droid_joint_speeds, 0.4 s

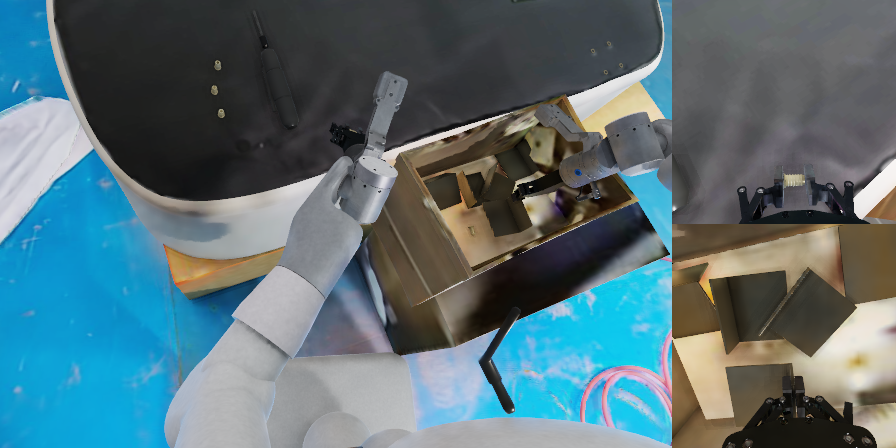R joints 73 52 -103 -66 100 55 -1, 470 -357 758, 10 13 -99, 17 -98 -11, 3. L joints -28 2 42 -70 -31 38 30, 593 2 801, 78 -12 -61, -25 -96 -13, 20. Camera 154 193 1486, 33 -19 -92, -8 -98 17

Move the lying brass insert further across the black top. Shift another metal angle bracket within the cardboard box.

[0.11, -0.03, -0.22, 0.03, 0.04, -0.11, -0.07, 1.00, -0.03, 0.04, 0.06, -0.05, -0.13, 0.02, 0.08, 1.00]
